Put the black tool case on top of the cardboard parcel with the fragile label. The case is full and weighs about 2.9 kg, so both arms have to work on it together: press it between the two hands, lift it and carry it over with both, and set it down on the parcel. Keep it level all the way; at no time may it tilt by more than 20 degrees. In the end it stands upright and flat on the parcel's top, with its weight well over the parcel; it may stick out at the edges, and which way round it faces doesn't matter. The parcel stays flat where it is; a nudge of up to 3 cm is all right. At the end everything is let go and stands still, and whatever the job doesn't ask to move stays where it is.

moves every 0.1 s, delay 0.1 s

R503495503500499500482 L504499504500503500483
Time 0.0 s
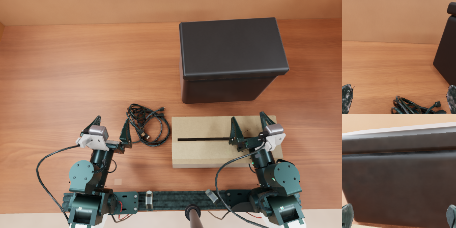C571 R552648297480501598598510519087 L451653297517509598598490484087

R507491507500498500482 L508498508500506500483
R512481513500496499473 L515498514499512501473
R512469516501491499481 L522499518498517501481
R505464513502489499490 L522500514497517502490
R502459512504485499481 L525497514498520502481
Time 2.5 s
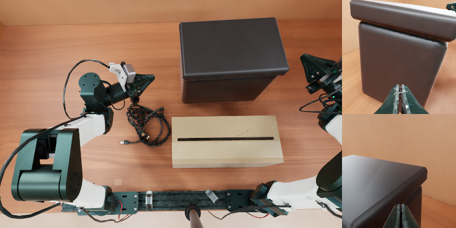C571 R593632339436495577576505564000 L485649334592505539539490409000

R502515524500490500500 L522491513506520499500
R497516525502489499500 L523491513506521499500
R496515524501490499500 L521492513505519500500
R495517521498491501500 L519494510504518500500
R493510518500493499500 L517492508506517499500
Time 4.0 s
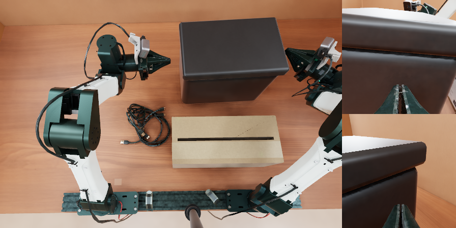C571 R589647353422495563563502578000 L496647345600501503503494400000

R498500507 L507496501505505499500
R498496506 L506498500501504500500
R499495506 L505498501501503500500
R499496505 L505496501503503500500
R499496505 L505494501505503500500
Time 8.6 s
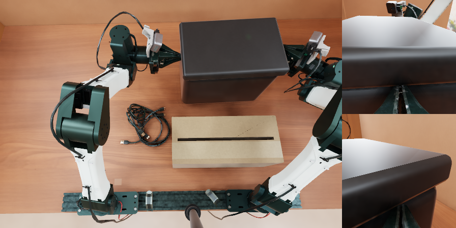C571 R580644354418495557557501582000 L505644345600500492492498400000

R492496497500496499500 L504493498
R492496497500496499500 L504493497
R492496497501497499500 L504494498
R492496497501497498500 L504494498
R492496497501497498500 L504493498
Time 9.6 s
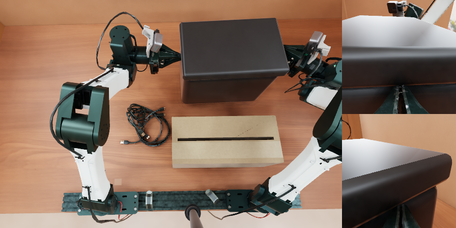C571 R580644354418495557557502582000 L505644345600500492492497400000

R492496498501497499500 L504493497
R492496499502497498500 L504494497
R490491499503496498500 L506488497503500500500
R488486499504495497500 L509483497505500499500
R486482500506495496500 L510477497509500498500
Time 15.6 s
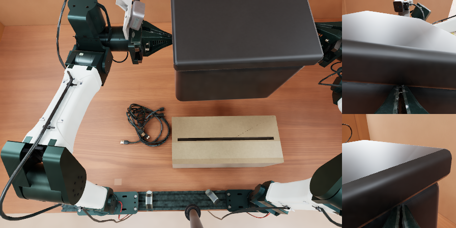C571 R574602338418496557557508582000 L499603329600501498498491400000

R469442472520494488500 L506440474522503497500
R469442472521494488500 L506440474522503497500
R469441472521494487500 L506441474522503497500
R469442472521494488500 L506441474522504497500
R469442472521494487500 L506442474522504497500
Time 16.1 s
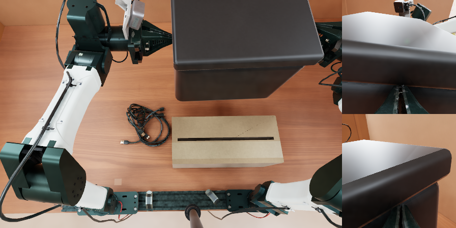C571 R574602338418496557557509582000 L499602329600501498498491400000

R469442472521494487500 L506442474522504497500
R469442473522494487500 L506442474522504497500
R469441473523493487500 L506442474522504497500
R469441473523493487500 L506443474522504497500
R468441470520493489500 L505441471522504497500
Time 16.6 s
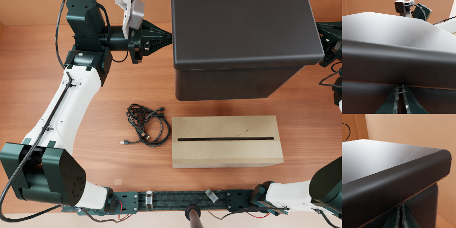C571 R574600337419495558558504581000 L499601329600501498499492400000

R469444471517493489500 L505442472521504497500
R468444467516494490500 L503441468521503497500
R468445468518494489500 L503443469520503497500
R468443468520494488500 L504445470520503497500
R467443465520495489500 L502447467519503498500
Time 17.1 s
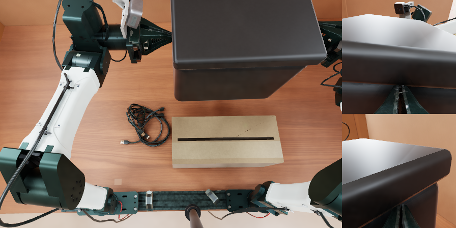C571 R574599336419495558558506581000 L498598327600500499499495400000

R467446467519495489500 L503452470518503498500
R466446462518495489500 L501453467519502498500
R467449464519495489500 L502456471519502498500
R466450460519496489500 L500458467518501498500
R466454456517496490500 L498461464517501498500
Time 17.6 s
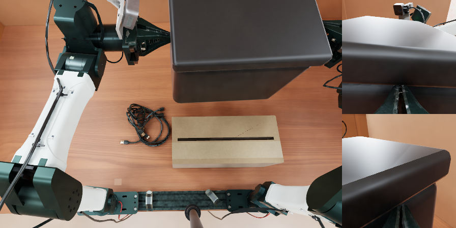C571 R573595333419495559559503581000 L497594323600500499499497400000

R465456453516496491500 L497463462515500498500
R464457450517497490500 L495464460515500498500
R464458449515497491500 L494465460515499498500
R463459447516497490500 L493466459514499499500
R463461447516497490500 L492468460514498499500
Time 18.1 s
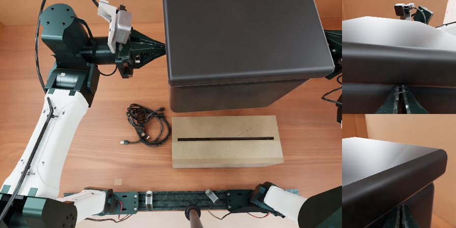C571 R569593324422494562562503578000 L494592313600500502502497400000

R464465446515497490500 L492472460514498499500
R464467445515497489500 L491475462514498499500
R464470445514496489500 L491478463513498499500
R464472445514496489500 L490481465512497500500
R465475446514496488500 L490484466511497500500
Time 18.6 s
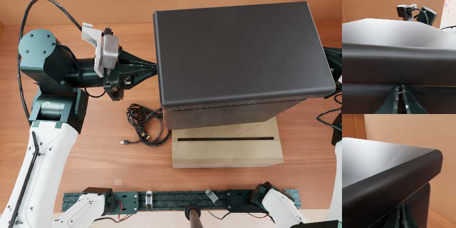C571 R565593312426493567566503575000 L490591298600500506506499400000

R465477446513496489500 L490486468512497500500
R466479448513496488500 L490489471511497500500
R466482449512496488500 L491491473510496500500
R467484452511496488500 L491494476509496500500
R468486453512496487500 L491496478508496500500
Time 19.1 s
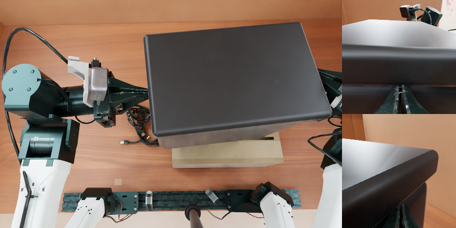C571 R561595302430493571570505571000 L487593287600500510510502401000

R468488455513495486500 L492497482507496501500
R469490457512495486500 L492498485507496501500
R470491460511494486500 L493498488509496501500
R470491461511493486500 L493499490509496501500
R471490464511493486500 L494498491508497501500
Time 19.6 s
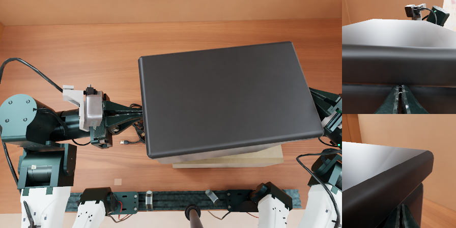C571 R559599295433493574574504567000 L484598281599500515515501401000

R472490466510493486500 L495496490508498501500
R473489468509493486500 L497494491509499501500
R474488471509492486500 L498493491509500501500
R474490473509491486500 L499493494506501501500
R474492474508489487500 L499493496505502501500
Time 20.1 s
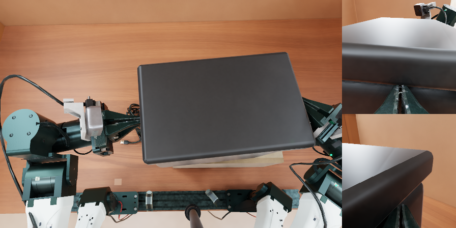C571 R558603293435493576576504565000 L483602280598500521521501402000

R475493475506489488500 L499495498504503501500
R475494476505489489500 L498496500503503500500
R478494478504489490500 L498497502502502500500
R480496481503489491500 L497498503499502500500
R484499485501490492500 L497500503499501500500
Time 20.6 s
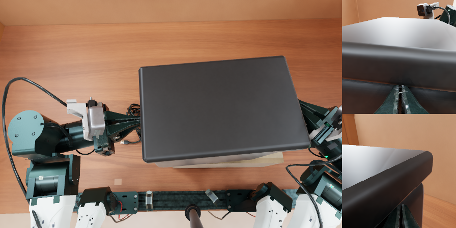C571 R558605292436493577577506564000 L482605281597501522523497403000

R488500488501491493500 L497500503500501500500
R489501489500491494500 L497500503
R493501490500492494500 L494500502500500500500
R496501491500494494500 L491500503500498500500
R499502491499496495500 L489500503500496500500
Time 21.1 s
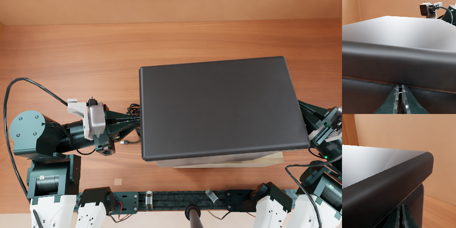C571 R558605292436493576576503564000 L482605281597500523523497403000

R501502493499499497500 L488501503500496500500
R504501495499501498500 L486502504499495500500
R506501497 L487503505498495500500
R505501498 L489505506496497500500
R505501500497501501500 L491506508495498500500
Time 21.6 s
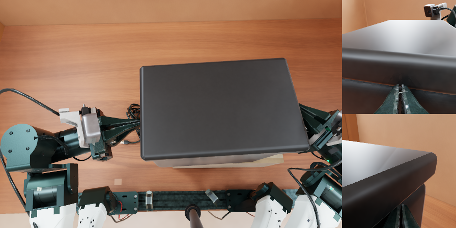C571 R558605290436495576576499564000 L480604279596500529529501404000

R505501501497502502500 L491505508497499500500
R505501501 L492502508
R504500500 L492502508
R504500500 L494503506
R503499500 L496501504
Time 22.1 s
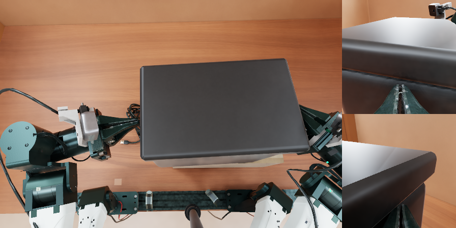C571 R558605289437495577577500564000 L479605281595500530530498405000

R503499501
R503499501
R503499502 L500498500
R502499502 L500498501
R502499502 L500498501
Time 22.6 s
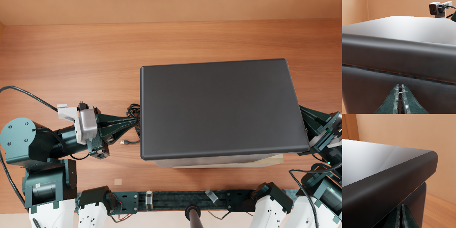C571 R558605289436496576577501564000 L478606281596501529529498404000

R502499502 L500498501
R502499502
R502499502
R502499501
R502499501
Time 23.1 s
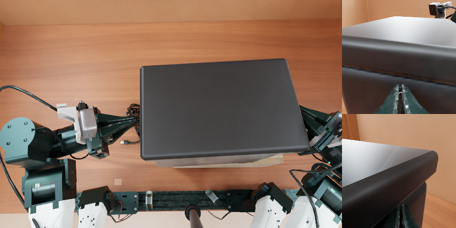C571 R558605289436496576576501564000 L478605281596501529529498404000

R510499506500503500514 L491500503500494500514
R518500511500504500506 L483500506500488500506
R526500516500506500518 L475500507500483500518
R531500518501507500514 L473500506500481500514
R530500517501507500540 L473501506500481500540
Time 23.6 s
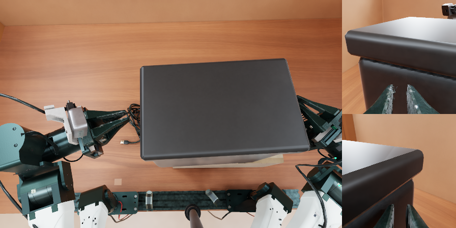C571 R564605293438497578578500562019 L471605284589501546546499411020

R527500516500506501532 L477502506500484500532
R522500513500505502519 L482502505500488500519
R519498510502504500534 L485503504499490500533
R516499508501504501531 L488503502499492500531
R515501507498504504519 L491501501502493501518
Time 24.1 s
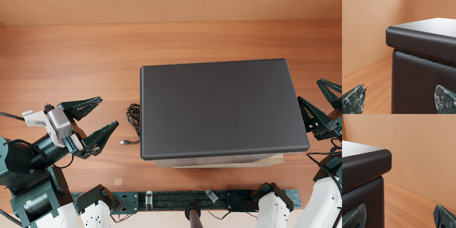C571 R573606298441496581581498559080 L462605287579501562562497421080

R513500506498504504500 L493499500503494502500
R511498505499504502500 L494501500500495500500
R510498505500503501505 L493503502498495499505
R511498506502503499505 L493502502499495499505
R511499505501504500500 L493501502501496500500
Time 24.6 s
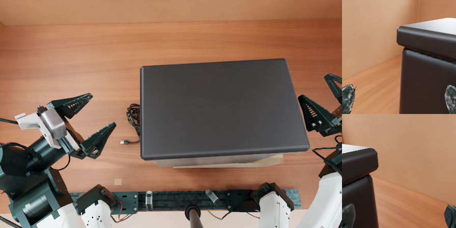C571 R576606300442497581581501558085 L459605287575501566566498425085

R509499504500504501500 L496501501
R506499502501503500500 L498505500497498498500
R505498501503503499500 L499507500496499497500
R505499501502503500500 L499504500
R505503502498503505500 L500502500
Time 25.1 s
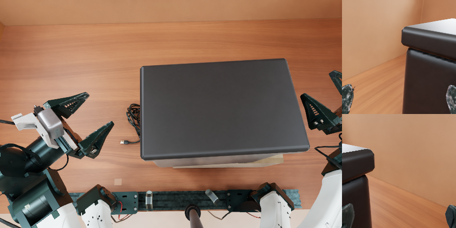C571 R577605301442496581581497558085 L458604288574501567567498426085

R505506502497503506500 L500502500
R504504502499503503500 L500503499
R503503502499503502500 L500503499
R503502501 L500503500
R501499500503502497500 L499503501
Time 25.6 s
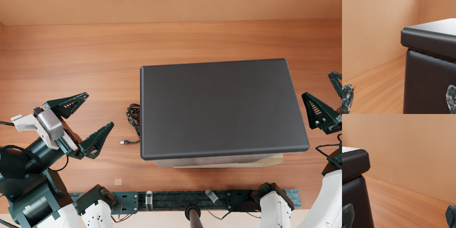C571 R578606301444497583582505556085 L458604287574501568568499426085

R500498499503501497500 L499504501
L499503501
R500502500 L499503501
hold
hold
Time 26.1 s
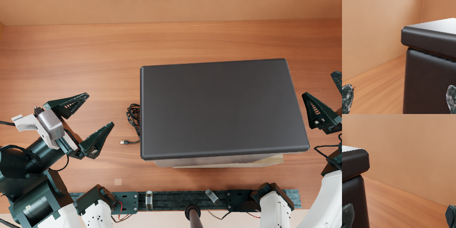C571 R578606301444496583583500556085 L458605287574501568568498426085

hold
hold
hold
hold
hold
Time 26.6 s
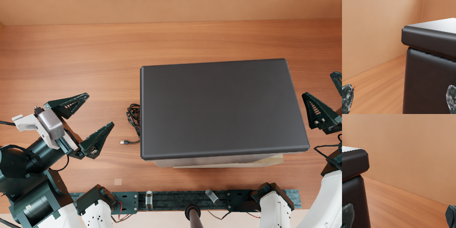C571 R578606301444496583583502556085 L458605287574501568568498426085

hold
hold
hold
hold
hold
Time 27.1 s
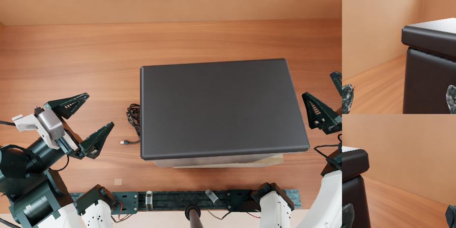C571 R578606301444496583583502556085 L458605287574501568568498426085

hold
hold
hold
hold
hold
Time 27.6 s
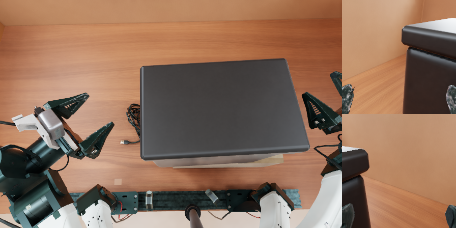C571 R578606301444496583583502556085 L458605287574501568568498426085

done
